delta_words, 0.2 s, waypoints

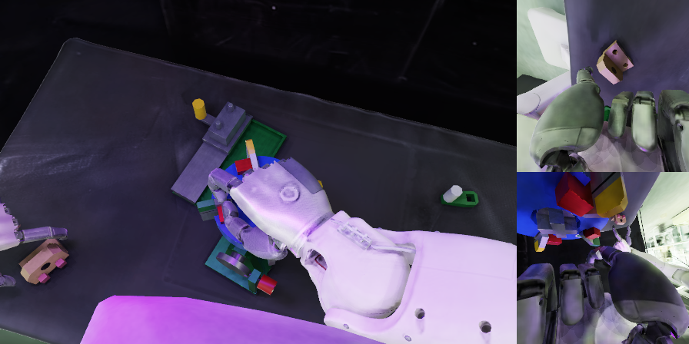R -52 549 190, -58 78 25, 14 40 -91, 0, tips -35 -93 188, -35 -95 192, -21 -75 99, -2 -79 92, 15 -87 82. L -379 714 162, 4 100 -1, 67 -2 74, 90, tips -62 48 199, -63 154 198, -20 75 102, 0 77 96, 19 83 84. Camera 796, 0 92 40, 100 0 0

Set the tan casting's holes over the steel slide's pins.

Rt500500500i500500500l500500500 L left 2 down 3 tipaway 0 open 2t500501500i500499500m500500500r500500500
